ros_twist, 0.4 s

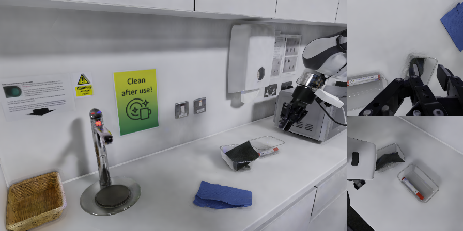R 483 -172 220, 24 31 -92, 17 92 35, 33. Camera 132 642 533, 75 -58 -31, -61 -79 -2

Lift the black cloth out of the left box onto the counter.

twist: {linear: {x: 0.111, y: -0.051, z: -0.078}, angular: {x: 0.42, y: 0.04, z: -0.22}}
gripper: {position: 0.033}
